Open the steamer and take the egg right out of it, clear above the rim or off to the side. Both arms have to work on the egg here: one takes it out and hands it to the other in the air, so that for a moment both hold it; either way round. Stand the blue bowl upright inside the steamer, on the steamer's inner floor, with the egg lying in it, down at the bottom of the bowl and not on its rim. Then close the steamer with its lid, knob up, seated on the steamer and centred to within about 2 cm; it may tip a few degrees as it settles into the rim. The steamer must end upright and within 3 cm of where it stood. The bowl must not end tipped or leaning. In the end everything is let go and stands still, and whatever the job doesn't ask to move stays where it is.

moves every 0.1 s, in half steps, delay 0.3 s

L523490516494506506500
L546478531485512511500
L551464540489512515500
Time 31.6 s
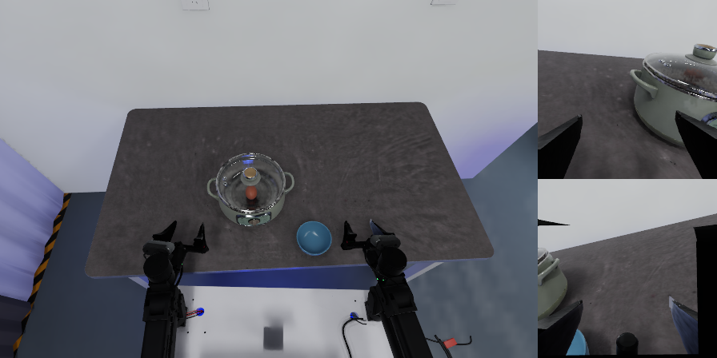C558 R577713346481517597595530514092 L445710342516513598597482486091

L549460542491512515493
L551466542487512515493
L551468540487512515500
L551472540485512515500
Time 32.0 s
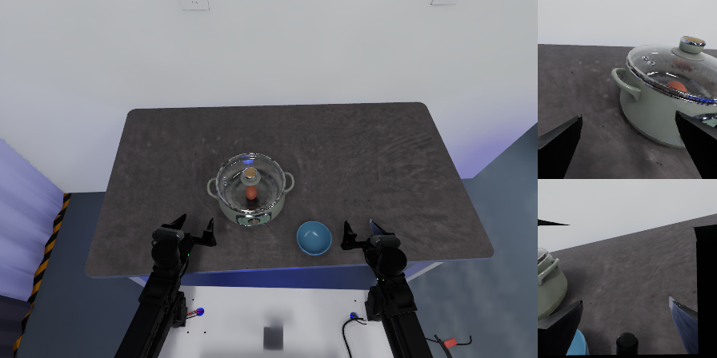C558 R577713346481517597595530514092 L453707346523524594597485480090

L553476540483514517500
L553478538483514517500
L553480538483516517494
L554480536483516517494
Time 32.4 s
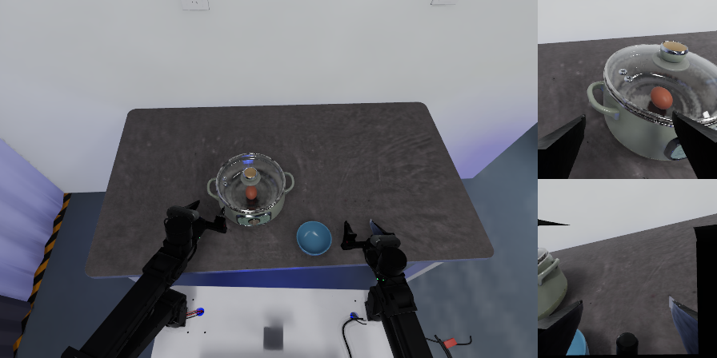C558 R577713346481517597595530514092 L464699355529537588596492472084

L552484532483514515500
L533494518487510511500
L525496516489508509500
L527494518489508509500
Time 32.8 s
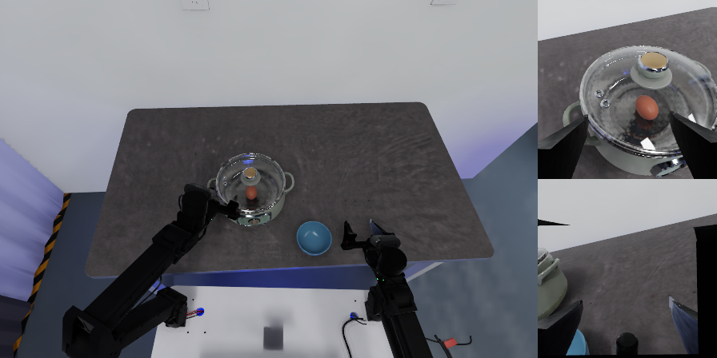C558 R577713346481517597595530514092 L473694362533547582593496464079

L529492518491508509500
L523496514493508508500
L519500509493506508500
L517500509494506506500
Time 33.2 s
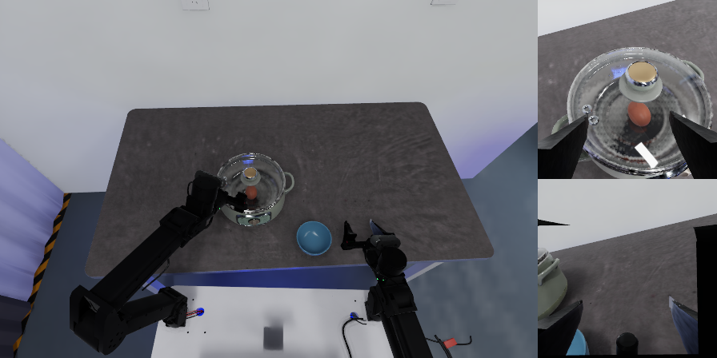C558 R577713346481517597595530514092 L478692366534554577592498460079

L515500509496506506500
L515500509496506506500
L518500507496506504500
L516500507496504504500
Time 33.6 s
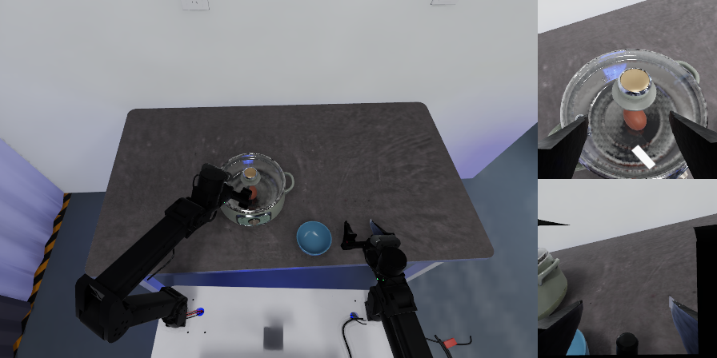C558 R577713346481517597595530514092 L481690368535558574591500458079

L510502503496504504500
L506504500
L504504500
L506504502
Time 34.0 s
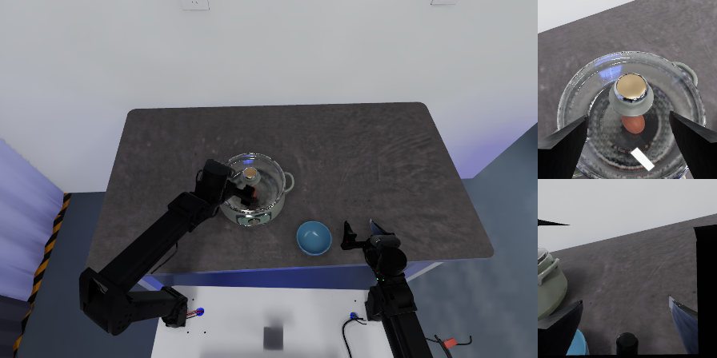C558 R577713346481517597595530514092 L483690369535560572590501456079

L506504502
L504504500
hold
hold
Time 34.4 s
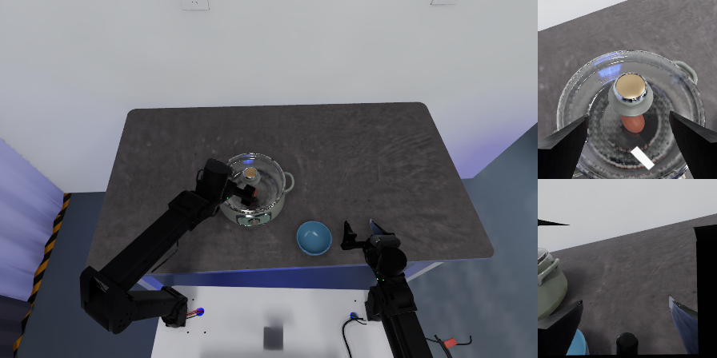C558 R577713346481517597595530514092 L483690369535561571590501456079

L515514521
L523522538
L525524542
L519516537
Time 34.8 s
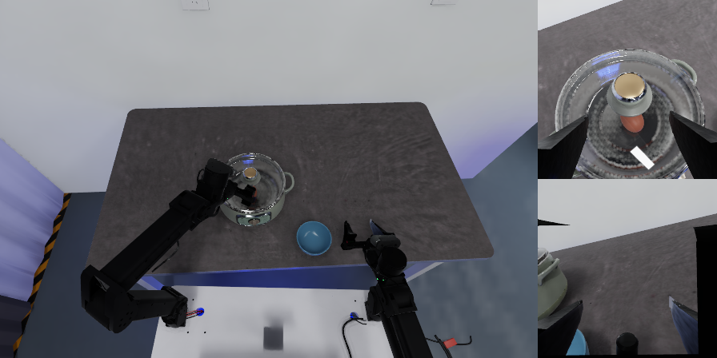C558 R577713346481517597595530514092 L484691370535561571589501455079

L510508523
L507508519
L507508519
L507512519
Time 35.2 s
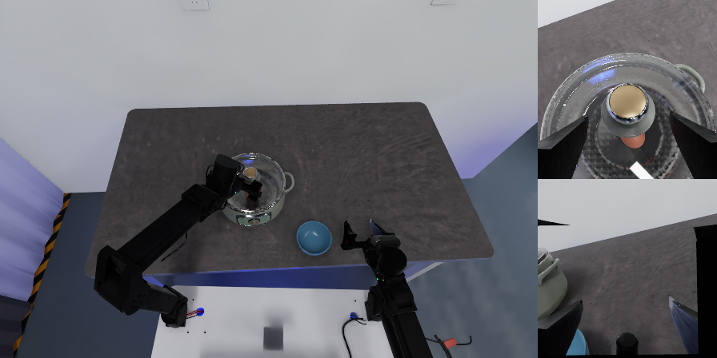C558 R577713346481517597595530514092 L488696377535562570589501455079

L505510516
L505506516
L505506514
L503508514
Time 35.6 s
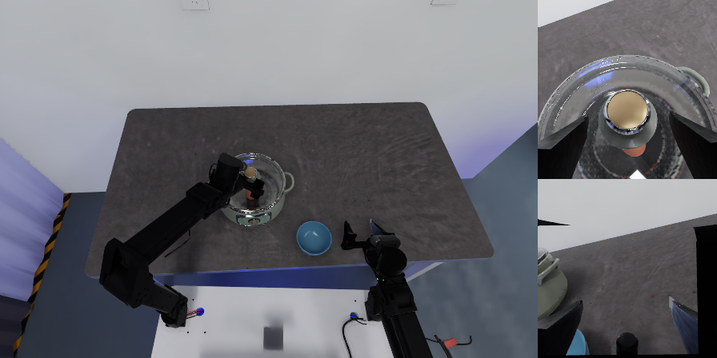C558 R577713346481517597595530514092 L489697379535562571589501455079

L503508512
L501504508502500498460
L500500506502500498460
L498500504500498500460
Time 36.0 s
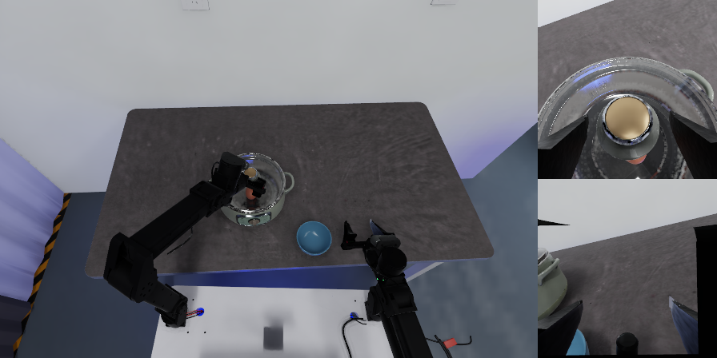C558 R577713346481517597595530514092 L491699381535562571589501455079

L498502500500500500460
L498502500500500500460
L498502502500500500460
hold
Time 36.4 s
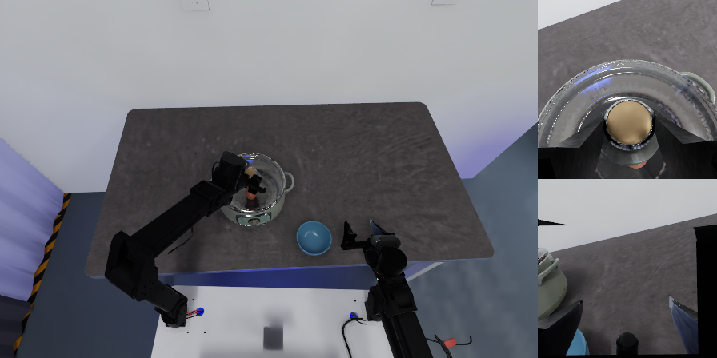C558 R577713346481517597595530514092 L491699382535561571589501455047

hold
hold
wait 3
L496466500
L494430500
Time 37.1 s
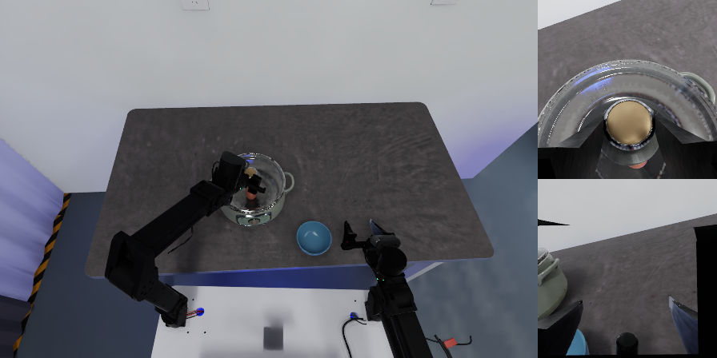C558 R577713346481517597595530514092 L491699382536560571589501454047

L466430500502490500490
L440440502506480496490
L435452507508478497490
L435462507510478495490
L433470505510478495490
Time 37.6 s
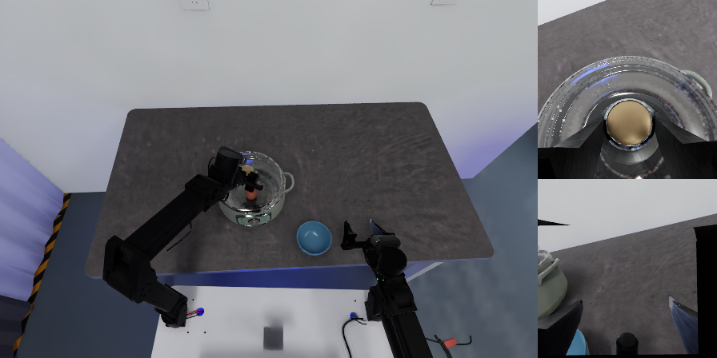C558 R577713346481517597595530514092 L485693380531565569591501458047

L429470505512478495490
L429466507512478495490
L429466509512478495490
L429466509512478495490
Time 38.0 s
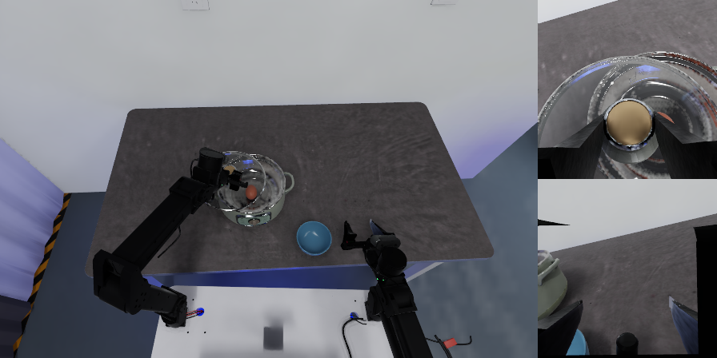C558 R577713346481517597595530514092 L472694379522566572595502469047

L429470507512478497490
L429470505512478497490
L429470507512478497490
L429470507514478497490
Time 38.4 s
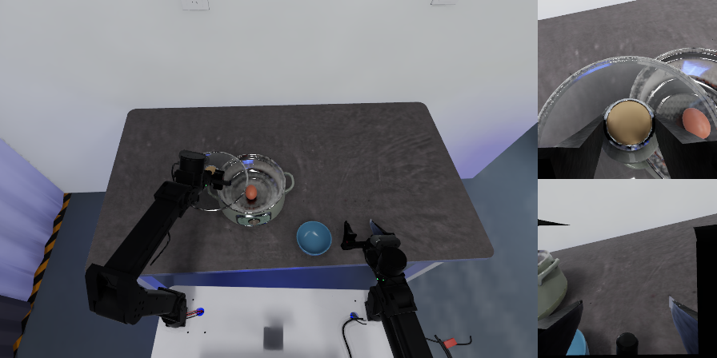C558 R577713346481517597595530514092 L458694379512566575599502483047

L429470507514480497490
L429468509514480497490
L429464511514480499490
L429466511516480499490
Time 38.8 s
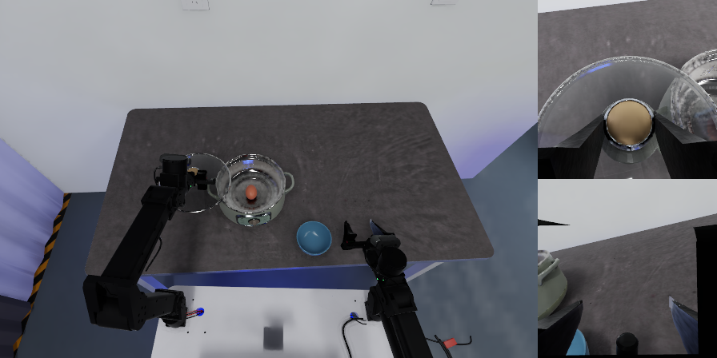C558 R577713346481517597595530514092 L442695377500566575600502499047

L429468509516480501490
L431478511514480501490
L431486511514478501490
L437492514514478503490
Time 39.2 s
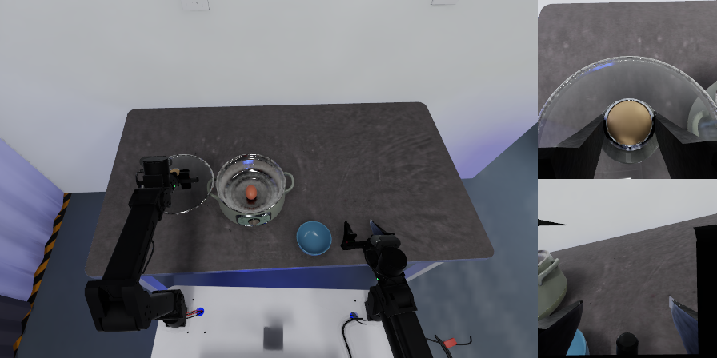C558 R577713346481517597595530514092 L427696376489566574599501513047

L455512513514486503490
L469528516516494503490
L477534516516498501490
L487532519516502503490
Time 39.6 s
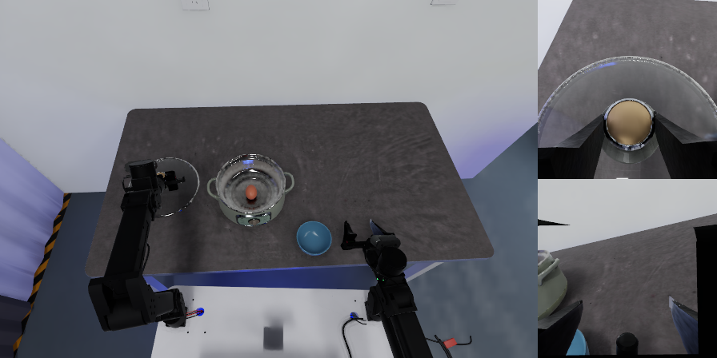C558 R577713346481517597595530514092 L416701375480566572597502525047

L494530524518502503490
L498532524518502505490
L498528524516500505490
L498514526516500505490
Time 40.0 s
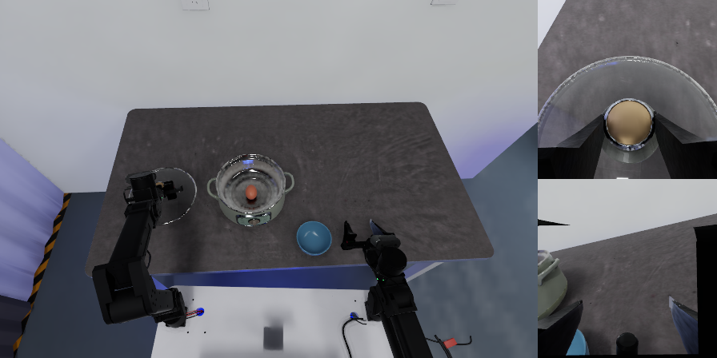C558 R577713346481517597595530514092 L413716374480567572597501526047

L498504526518500505490
L496496526518500505490
L496492524516500503490
L496486524516500503490
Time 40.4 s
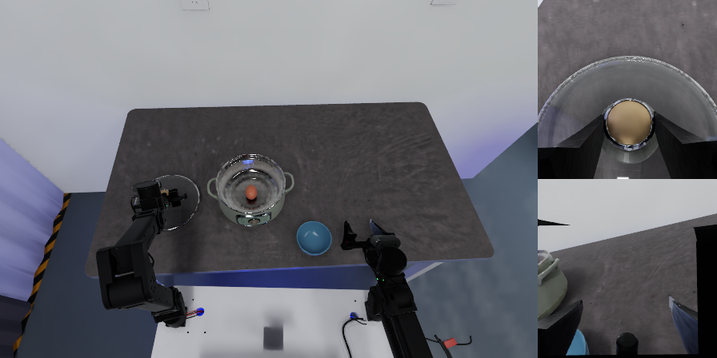C558 R577713346481517597595530514092 L414726373480567572597501526047

L496482522516500503490
L496484522514500503490
L499488520512500503490
L499492516510500503490
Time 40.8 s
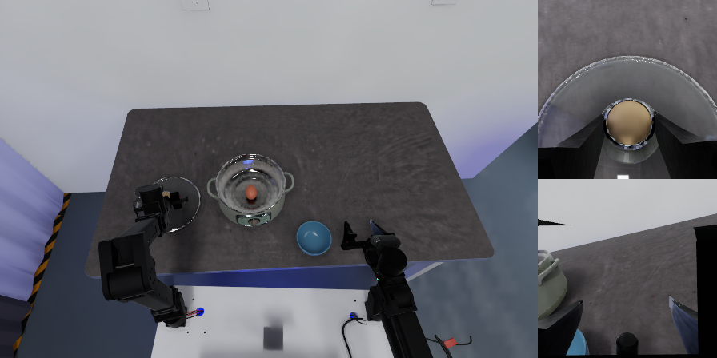C558 R577713346481517597595530514092 L414730374480565573597501526047

L501498512508500503490
L501498508
L502496504
L502498502
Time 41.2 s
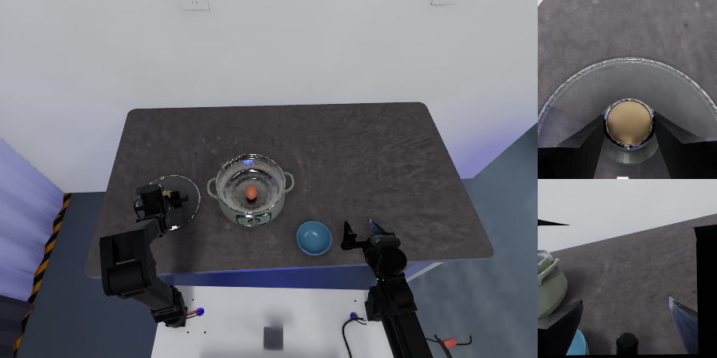C558 R577713346481517597595530514092 L413731376479562576597501526047

L502498502
L502496502
L502496502
L502498502
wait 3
L500498500500500500522
L500498500500500500522
L500498500500500500518
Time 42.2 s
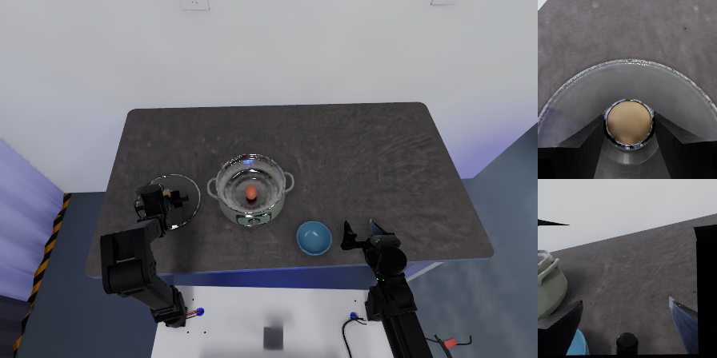C558 R577713346481517597595530514092 L413731377479561577597501526047

hold
hold
hold
hold
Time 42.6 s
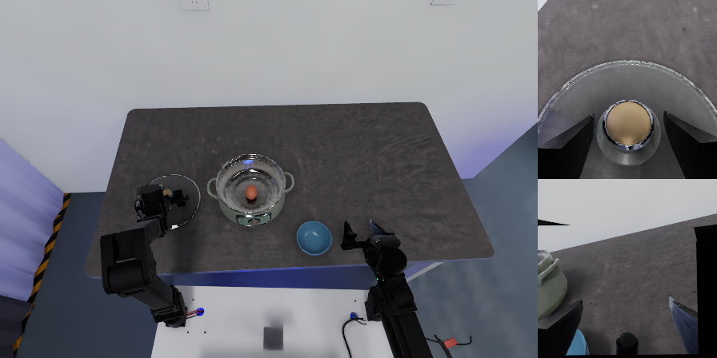C558 R577713346481517597595530514092 L413730377479561577597501526067

L503456492
L503412484
L513390483
L524406476494498498500
L537446481487486487500
L541474487481474479500
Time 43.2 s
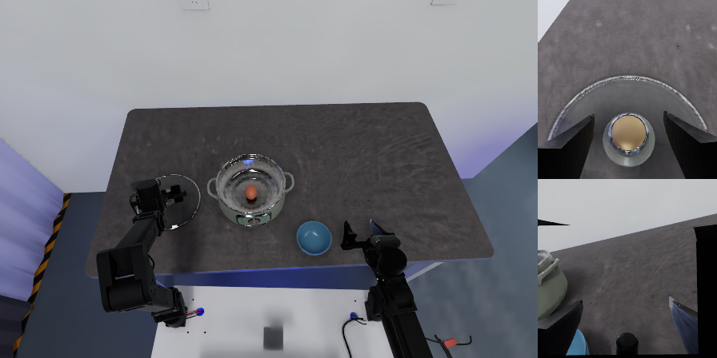C558 R577713346481517597595530514092 L414718376479558578597501526067

L549498489478468474500
L553500492480466474500
L555500494482464475500
L555500494482462477500
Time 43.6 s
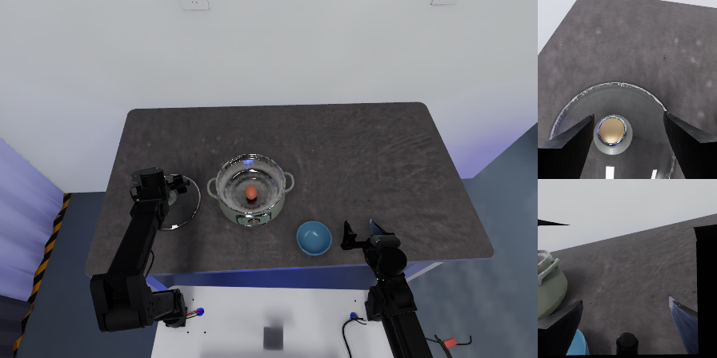C558 R577713346481517597595530514092 L423705374476566571593495536067

L557500494482462477505
L557500492480464476505
L555500492480464476500
L555500492480462476500
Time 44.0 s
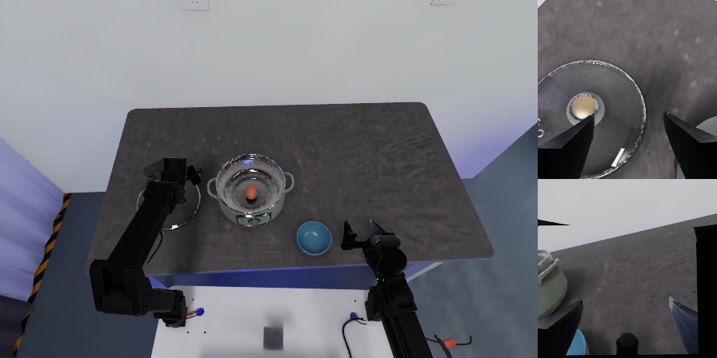C558 R577713346481517597595530514092 L434704375474575561585487552068

L555502492479462478500
L553502492481462479500
L549504489481464479500
L549504489479464478500
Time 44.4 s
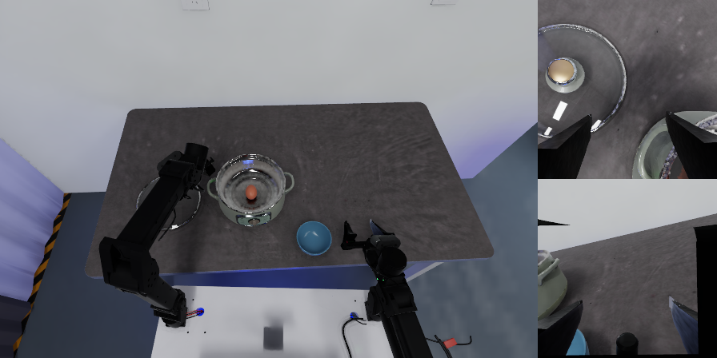C558 R577713346481517597595530514092 L448702376476586545568482571072

L549504489477466478505
L549506489477466478505
L545506489477466478500
L545506489477466478500
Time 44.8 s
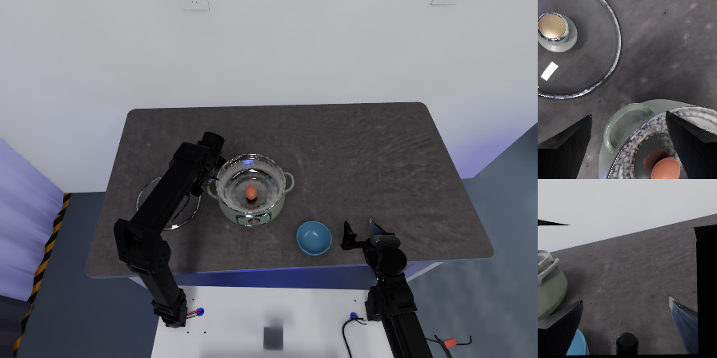C558 R577713346481517597595530514092 L459700376481593532549481585074

L555508490479466480500
L569512489479468482500
L555512488483476487500
L551516490481474487500
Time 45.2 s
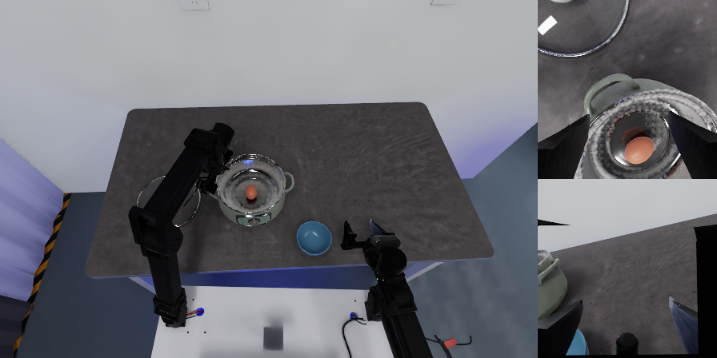C558 R577713346481517597595530514092 L469699377491598519529484594076

L553520494481472485500
L541520489483480489500
L535522488483478489505
L531522492483476487505
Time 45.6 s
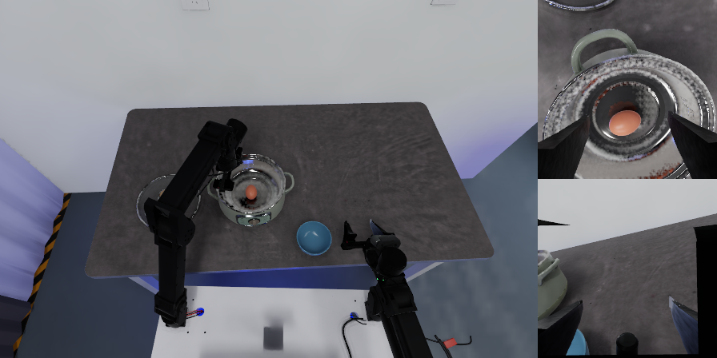C558 R577713346481517597595530514092 L481700378500599511512489599076

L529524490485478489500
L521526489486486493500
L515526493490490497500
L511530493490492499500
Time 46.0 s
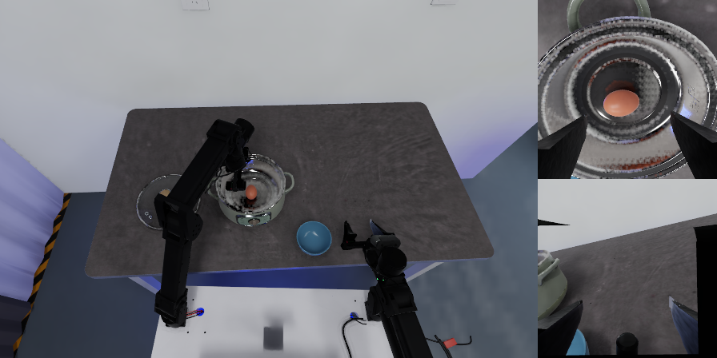C558 R577713346481517597595530514092 L488703378508600504499496600081

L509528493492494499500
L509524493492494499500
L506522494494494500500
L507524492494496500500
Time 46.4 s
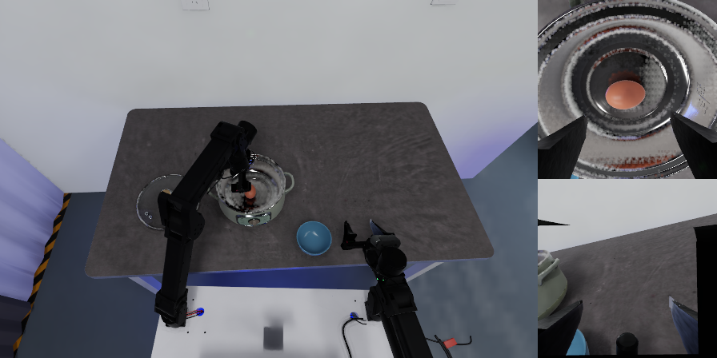C558 R577713346481517597595530514092 L491706378511599502495498600081

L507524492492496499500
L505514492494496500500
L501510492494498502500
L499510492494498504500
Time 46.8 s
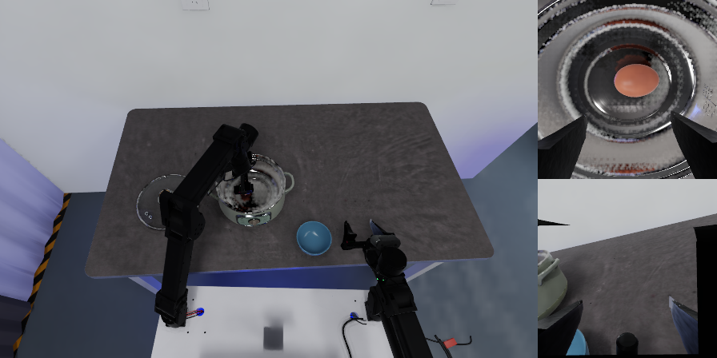C558 R577713346481517597595530514092 L492709378512599501493499600081

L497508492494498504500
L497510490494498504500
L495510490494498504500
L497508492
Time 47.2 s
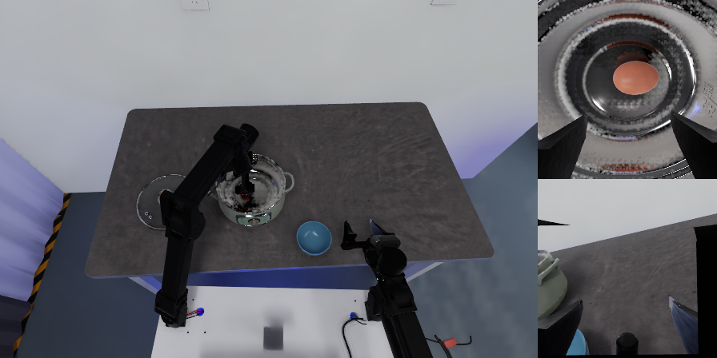C558 R577713346481517597595530514092 L493709379513599502492499600081

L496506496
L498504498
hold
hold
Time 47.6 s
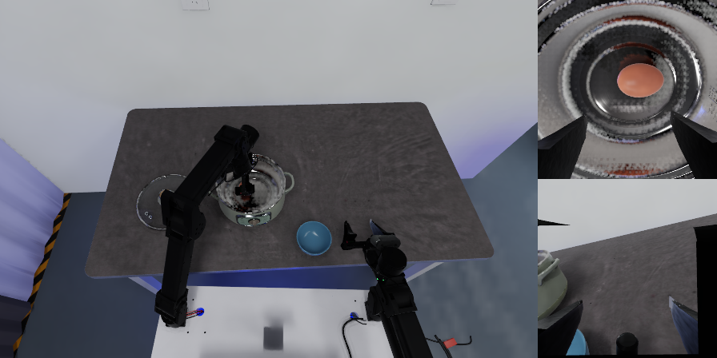C558 R577713346481517597595530514092 L493710377512599499491502600081

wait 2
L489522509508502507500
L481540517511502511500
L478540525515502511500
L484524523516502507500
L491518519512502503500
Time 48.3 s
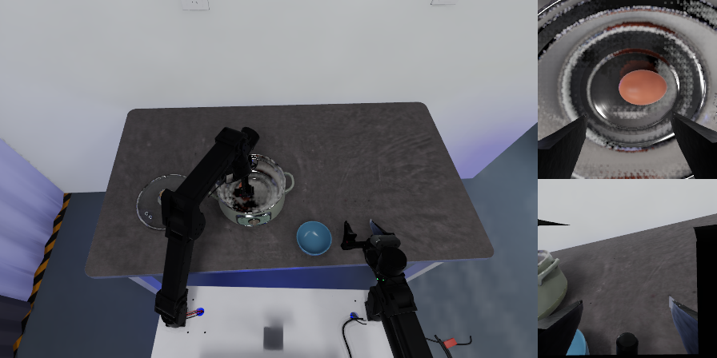C558 R577713346481517597595530514092 L491715378507600500491501600081

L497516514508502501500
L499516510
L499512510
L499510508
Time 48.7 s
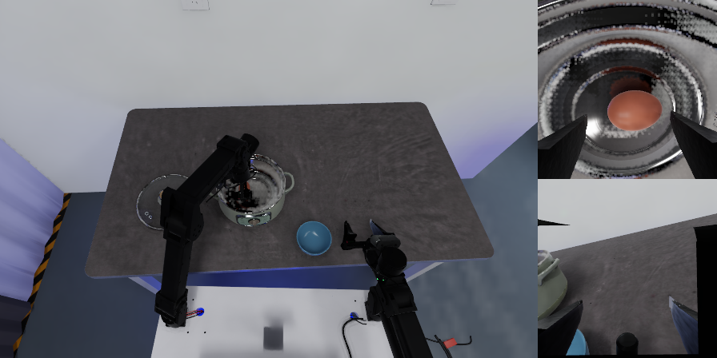C558 R577713346481517597595530514092 L489721380503600505492495600081

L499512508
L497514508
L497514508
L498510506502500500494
